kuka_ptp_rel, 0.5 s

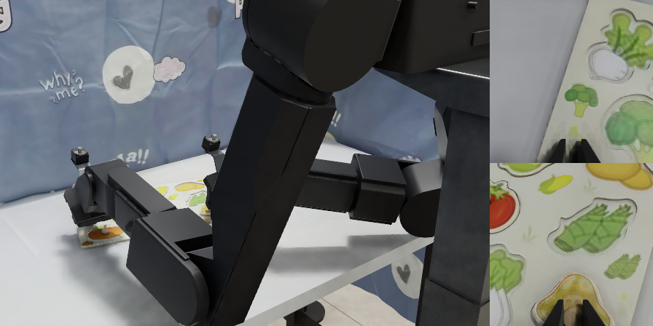R joints -16 -5 52 -86 -1 -46 58, 430 54 26, 71 8 -70, 11 -99 0, 11. L joints 16 -10 1 82 10 -3 -55, 532 274 18, 69 -1 -72, -1 -100 0, 9. Camera -411 609 510, 74 -56 -37, -60 -80 0

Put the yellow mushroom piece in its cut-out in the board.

R: PTP_REL {A1 -0.15, A2 0.09, A3 0.10, A4 0.14, A5 -0.35, A6 0.38, A7 0.65}
R: GRIP(3.6)
L: PTP_REL {A1 0.00, A2 -0.06, A3 0.04, A4 -0.03, A5 0.05, A6 -0.05, A7 0.01}
L: GRIP(10.2)
